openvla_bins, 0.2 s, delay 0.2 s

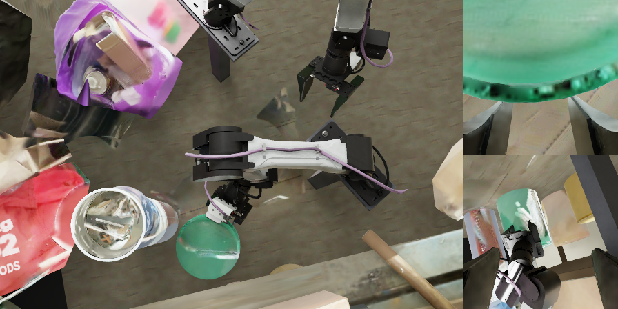R 225 -132 1088, -6 67 74, 79 49 -38, 87. L -18 174 1169, -39 83 41, -87 -48 15, 54. Camera 1320, 0 -16 -99

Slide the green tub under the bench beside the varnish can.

128 128 128 128 128 128 255 119 140 125 127 125 129 154
